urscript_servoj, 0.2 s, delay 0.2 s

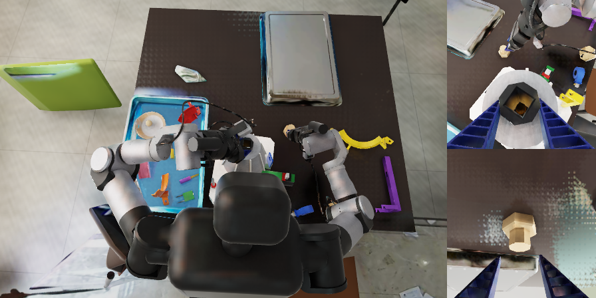R joints -34 -40 19 -83 -41 60 94, 534 -257 78, 48 13 -87, -29 96 -1, 50. L joints -68 52 -31 -133 74 79 62, 339 -29 366, 34 -63 -70, -88 -47 0, 47. Camera -47 22 1341, 35 2 -94, 4 -100 -1
servoj([-0.5905, -0.6946, 0.3305, -1.4431, -0.7222, 1.0416, 1.6407]) # right
rq_move(132) # right
servoj([-1.1836, 0.9072, -0.5455, -2.3213, 1.2862, 1.3812, 1.0887]) # left
rq_move(140) # left

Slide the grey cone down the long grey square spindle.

rq_move(129) # right
servoj([-1.0682, 0.9001, -0.6173, -2.3493, 1.1626, 1.3151, 1.1201]) # left
rq_move(251) # left
